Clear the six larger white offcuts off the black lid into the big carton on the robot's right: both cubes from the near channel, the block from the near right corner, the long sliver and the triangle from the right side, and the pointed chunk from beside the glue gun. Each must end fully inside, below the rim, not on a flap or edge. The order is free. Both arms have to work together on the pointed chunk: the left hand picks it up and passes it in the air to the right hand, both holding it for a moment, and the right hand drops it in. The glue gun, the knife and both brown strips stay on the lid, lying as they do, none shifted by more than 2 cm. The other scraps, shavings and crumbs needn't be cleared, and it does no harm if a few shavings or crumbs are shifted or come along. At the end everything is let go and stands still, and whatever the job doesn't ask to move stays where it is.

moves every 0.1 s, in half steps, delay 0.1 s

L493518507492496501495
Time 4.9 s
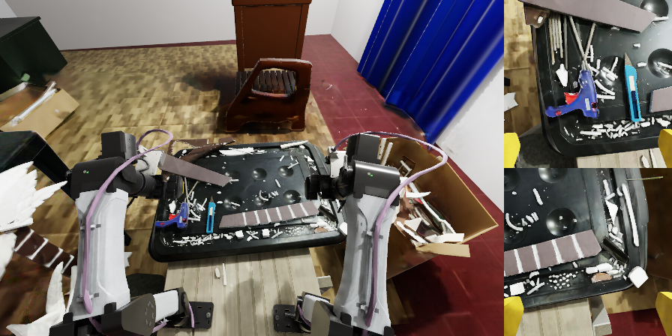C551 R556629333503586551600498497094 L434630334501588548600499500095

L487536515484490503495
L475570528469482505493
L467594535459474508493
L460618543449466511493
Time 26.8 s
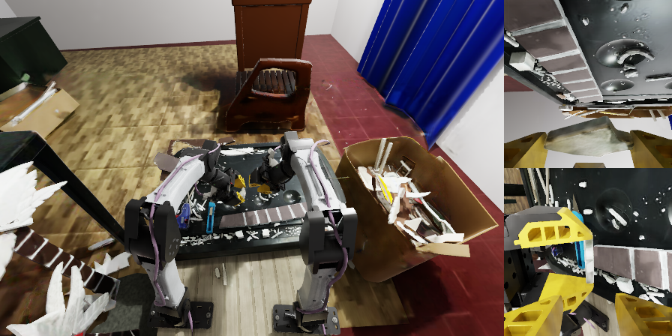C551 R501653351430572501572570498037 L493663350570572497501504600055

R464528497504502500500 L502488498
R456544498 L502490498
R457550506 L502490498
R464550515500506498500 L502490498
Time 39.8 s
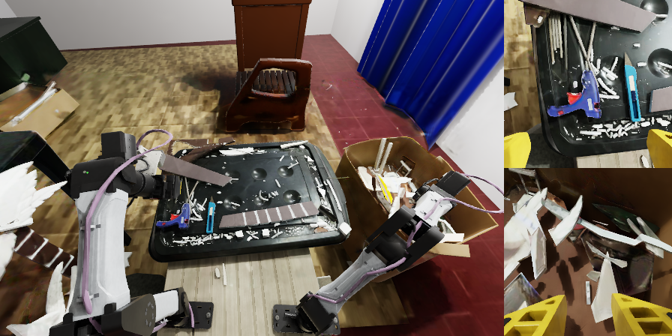C551 R669681355556573540559500419033 L434630333501588548600499500079

R367472456473498534508
R346462454470496537505
R334466447468496541507
R327482436464498547505
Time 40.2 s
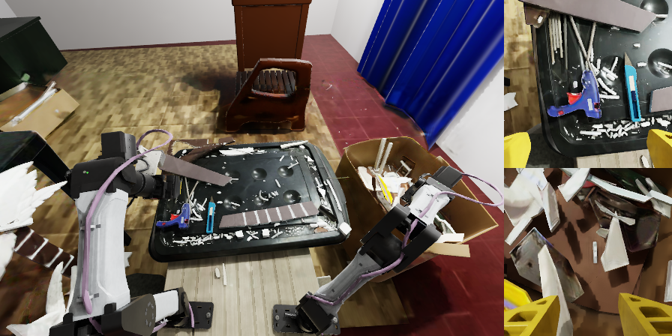C551 R653677351544584533561499420042 L434630333501588548600499500079

R324494428459500550508
R322496425457500550505
R320496423457500552507
R318488421457500550505
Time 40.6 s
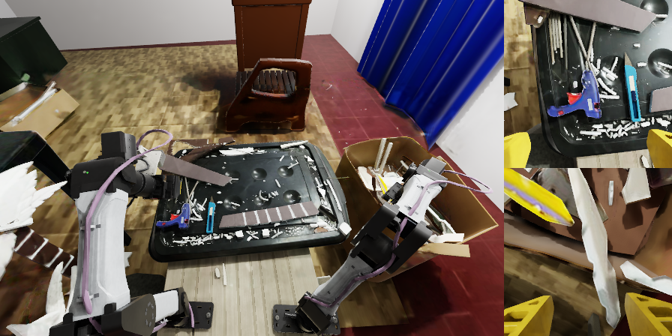C551 R627674344522596517563500422052 L434630333501588548600499500079

R319488419462500545500
R319488417466500539500
R330494422477502528500
R349498436488504517500
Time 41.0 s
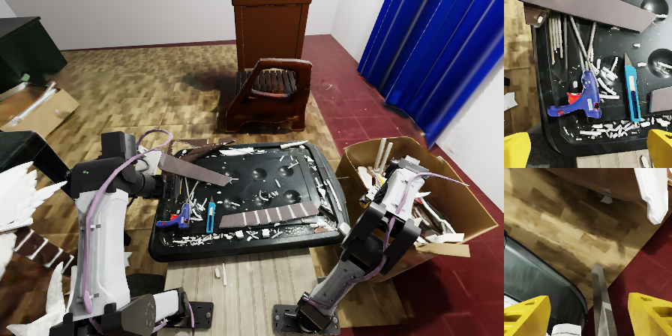C551 R605674337507600504564499423055 L434630333501588548600499500079

R384512451495504510500
R415524468499504506500
R451530483502504504500
R473532489500504504500
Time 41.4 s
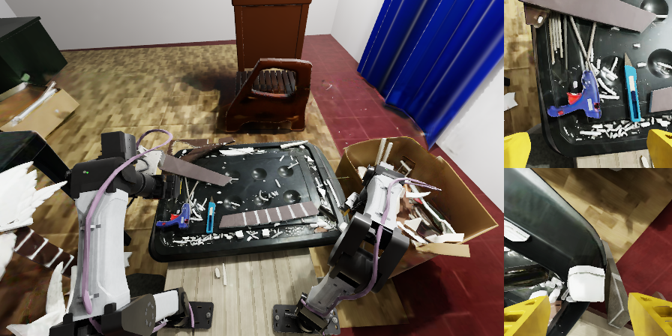C551 R588676331503600501564499423055 L434630333501588548600499500079

R485518493
R487506493
R485504487
R486504481493500505500
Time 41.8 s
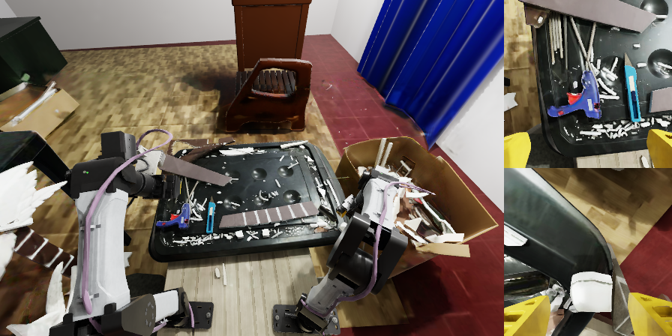C551 R588679332503600502563500422055 L434630333501588548600499500079

R484504478491500505500
R484504478491500505500
R484504480491500507500
R482502480493500507500
R482504480493500507500
R482504480491500507500
R484504478491500507500
R484502478491500505500
R484502480491500505500
R484504478491500507500
R482504480493500507500
R482504480493500507500
R482504480491500507500
R470514473491498507500
R459526468491496509500
R461536468491496509500
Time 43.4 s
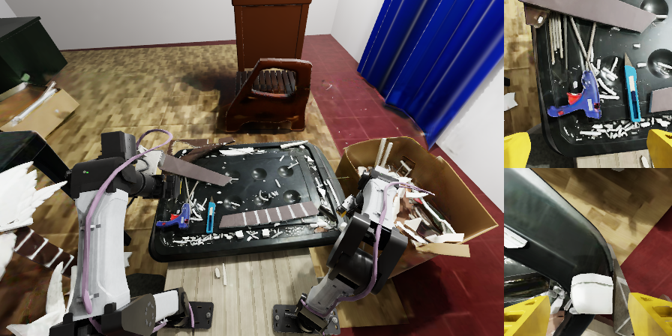C551 R587680331503600502563500422055 L434630333501588548600499500079

R470532477495496508500
R481530486495498506500
R483536486493498507500
R483528484493498507500
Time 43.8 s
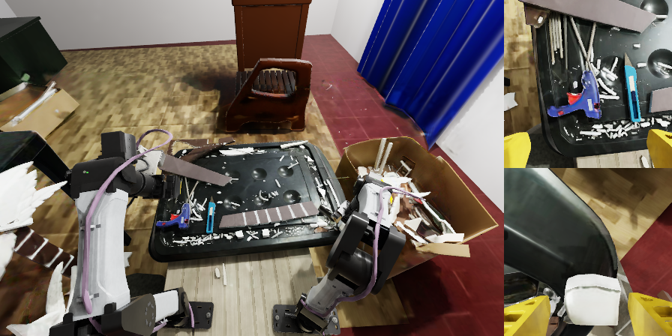C551 R585686329501600500564499423055 L434630333501588548600499500079

R482524482491498507500
R487510487493498505500
R495500491498498502500
R495500491
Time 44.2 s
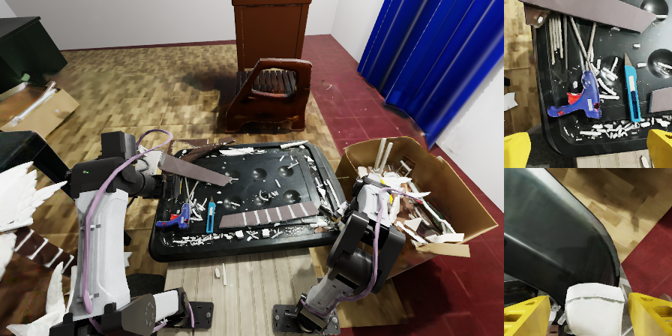C551 R585687330502600501564500423055 L434630333501588548600499500079

R493500489
R491500489496498504500
R489500487496498504500
R489500487496498504500
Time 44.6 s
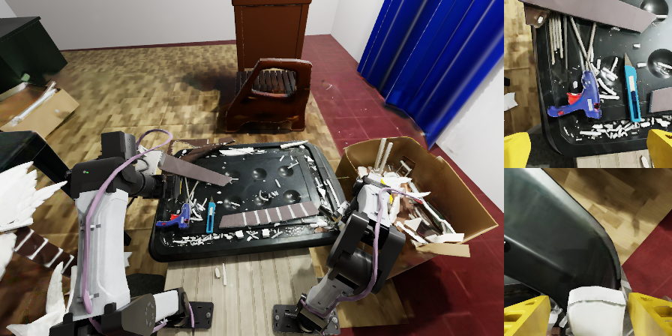C551 R585687330502600502564500423055 L434630334501588548600499500079

R489500487495500506500
R487500485493500505500
R487500485493498505500
R487500485493498505500
R487500485493498505500
R487500485493498505500
R487500485493498505500
R487500485493498505500
R487500485493498505495
R489500485494500503495
R491500487496500504493
R493500491498500502493
R495500493498500502493
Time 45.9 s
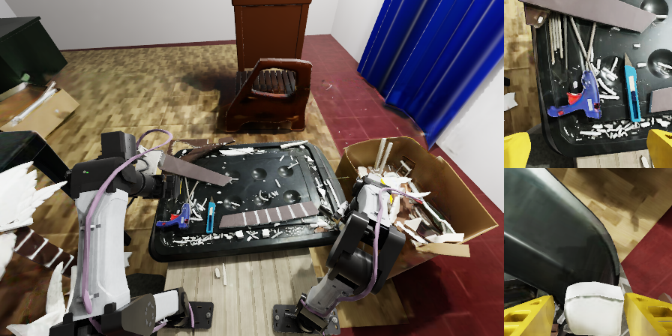C551 R585687330502600500564499423047 L434630334501588548600499500079

R495500493498500502493
R495500493498500502493
R497500494498500502493
R497500494498500502493
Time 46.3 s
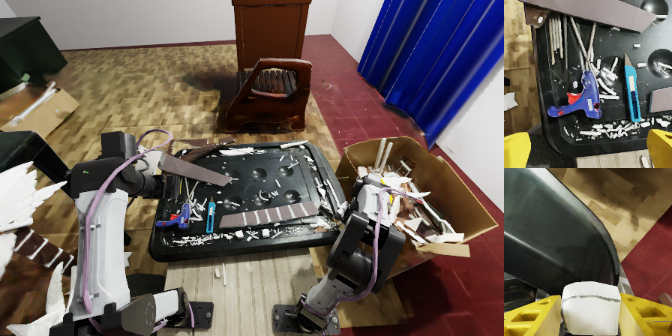C551 R585687329501600500564499423037 L434630334501588548600499500079

R497500494498500502493
R494500495498500502493
R496500496498500502495
R496500496498500502506
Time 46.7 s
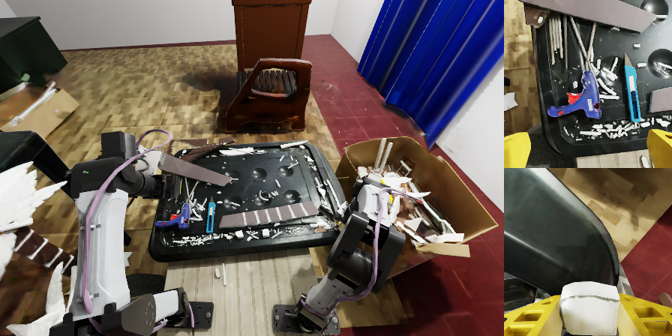C551 R585687329501600500564499423035 L434630334501588548600499500079

R489478491
R481456486498498504500
R483434488
R487418493
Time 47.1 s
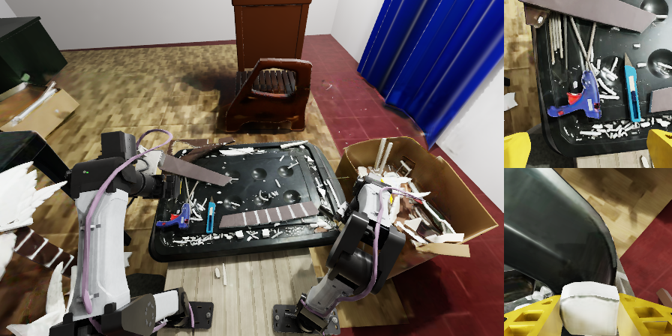C551 R584685328500600498564499423035 L434630334501588548600499500079

R487424493
R487438489
R493472491
R502494498498500500500
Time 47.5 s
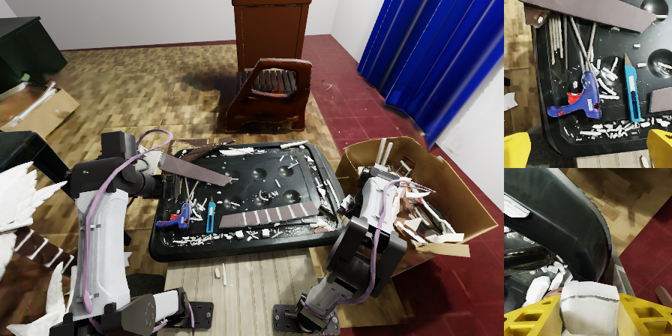C551 R584675329501600500564499423035 L434630334501588548600499500079

R504504502
R504504502
R502504502
R502504502
R502504502
R502504502
R502504502
R502504502
R502504502
R502504502
R502504502
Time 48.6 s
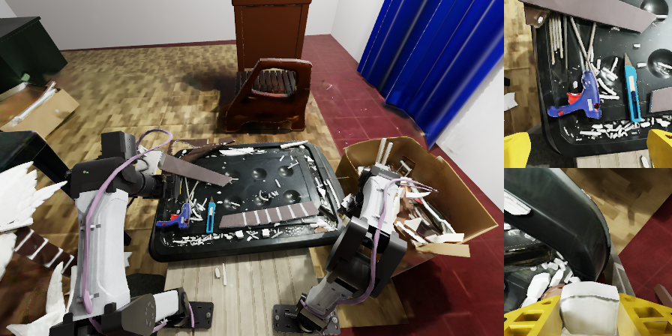C551 R584674329501600499564499423035 L434630334501588548600499500079

hold
hold
hold
hold
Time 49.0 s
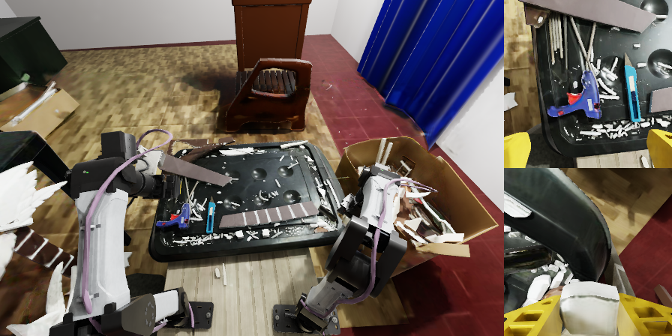C551 R584675329501600499564499423035 L434630334501588548600499500079

R520496506504500496500
R541492512507500493500
R576486525514502483500
R607478534518502478500
R639474543523502468500
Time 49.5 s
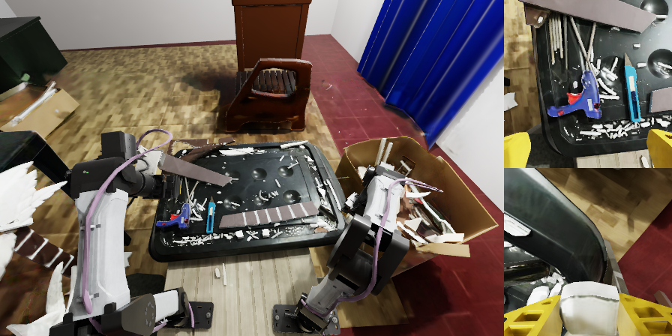C551 R592674332505600504563500422035 L434630334501588548600499500079

R656474549525500464500
R666480551526500460500
R672484554528500458500
R673490558528500458500
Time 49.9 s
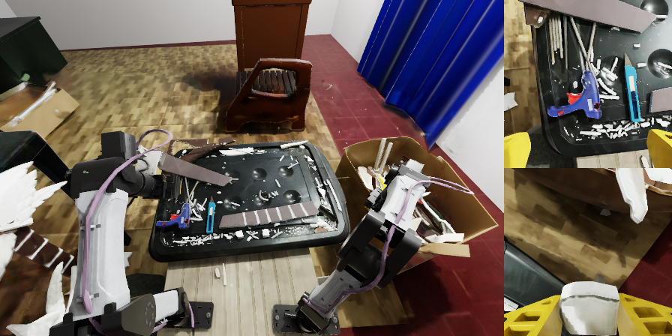C551 R613672337518597514561500421035 L434630334501588548600499500079

R675492560530500457500
R677498562530500455500
R677500562532500455500
R671502562532500455500
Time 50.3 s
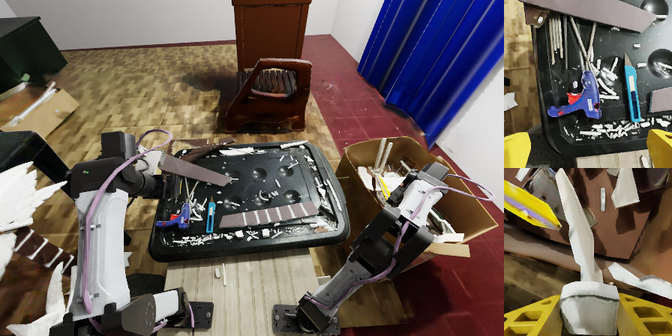C551 R638675344534591525560499420035 L434630334501588548600499500079

R663500559532500457500
R642500553530500461500
R626498550527500464500
R599492541525500470500
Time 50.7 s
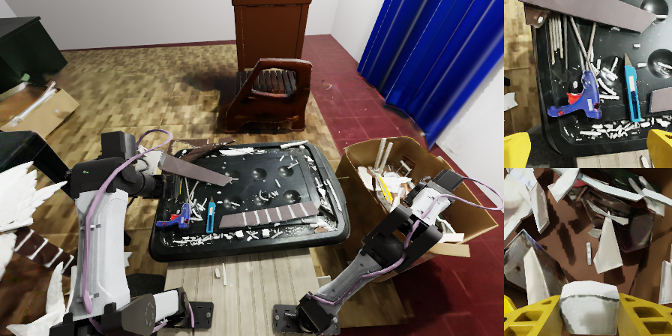C551 R660681350549581533558498419035 L434630334501588548600499500079

R581490534520500476500
R554480525516500481524
R537474517513498485524
R523472512511498489515
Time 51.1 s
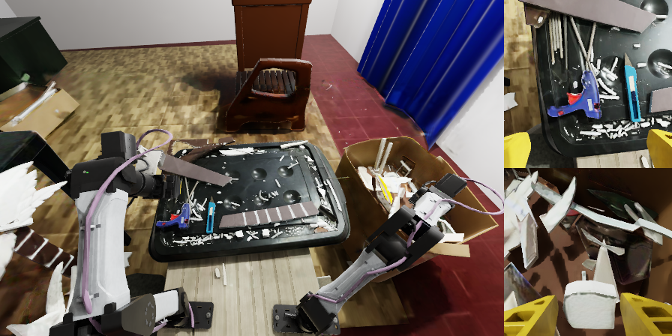C551 R669684353555575537557498418051 L434630334501588548600499500079

R519474510509498491500
R519476508509500491500
R519478508509500491500
R515472509509500491500
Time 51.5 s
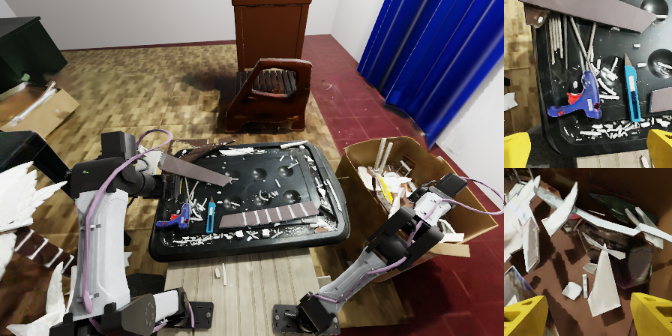C551 R670684354555574538558499419059 L434630334501588548600499500079

R511466509509500491500
R511468509509500493500
R511468509509500493500
R511468509509500491500
R511468509509500491500
R511468509509500493500
R509470509507500493500
R509470509507500493500
R509470509507500493500
R509470509507500493500
R509470507507500493500
R509470507507500493500
R509472507507500493500
R509472507507500493500
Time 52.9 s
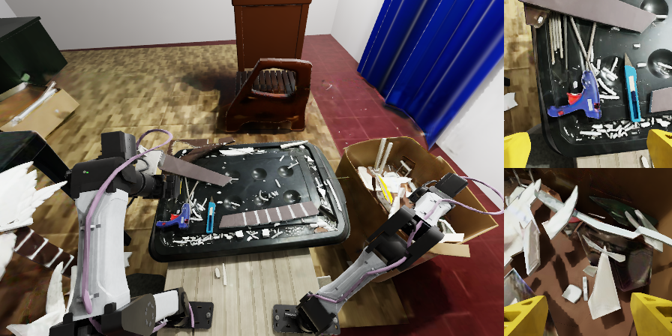C551 R670683354556573539558499419059 L434630334501588548600499500079

R507472507507500493500
R507472507507500493500
R507474507507500495500
R506474505507500495500
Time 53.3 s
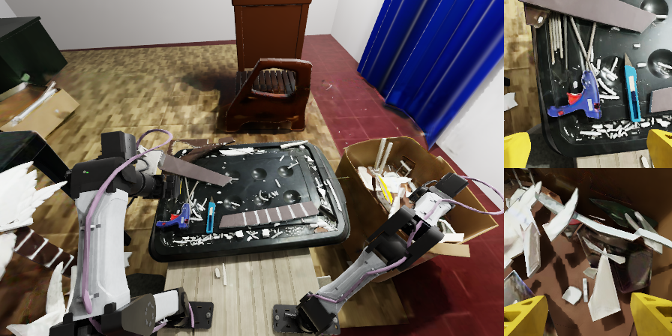C551 R670683354556573539558499419059 L434630334501588548600499500079

R506476505507500495500
R506476505505500494500
R506476505505500494500
R506476505505500494500
R506476505507500495500
R506476505505500494500
R506476505505500494500
R506476505505500494500
R506476505505500494500
R506476505505500494500
R489478515500494498500
R469482527496488502500
R438486540487478507495
R405496554477468512495
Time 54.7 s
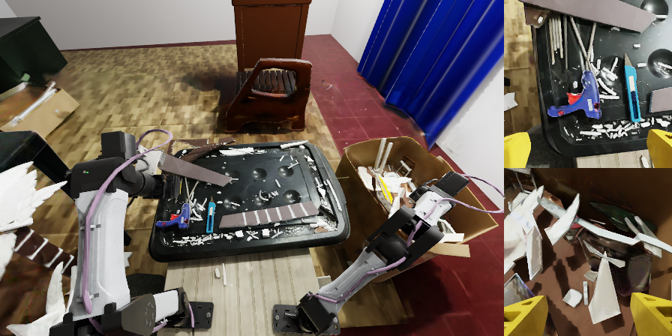C551 R670681356557572540559498420058 L434630334501588548600499500079

R368504560468458519493
R348506558462452521493
R337508543458450524493
R333508527454450524493
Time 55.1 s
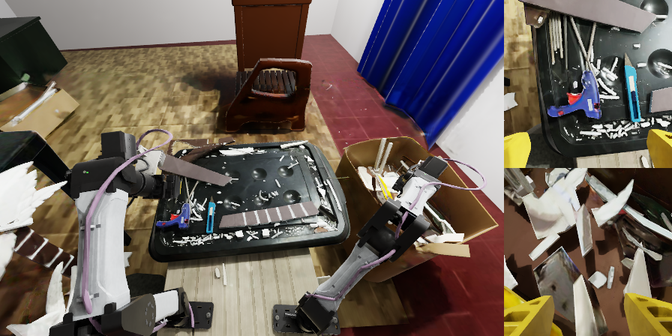C551 R653680368544580541575492434048 L434630334501588548600499500079

R329508508452448524493
R326510496449448525493
R323506480447446525493
R326494472448446523493
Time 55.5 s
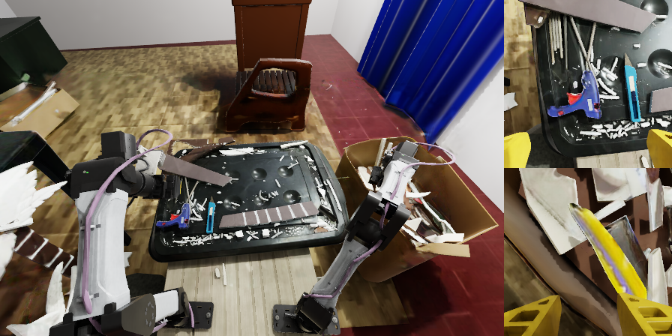C551 R628678375527590534590488459038 L434630334501588548600499500079

R325496458448444523495
R326494444446444523500
R338506431443446525500
R350506426446448523500
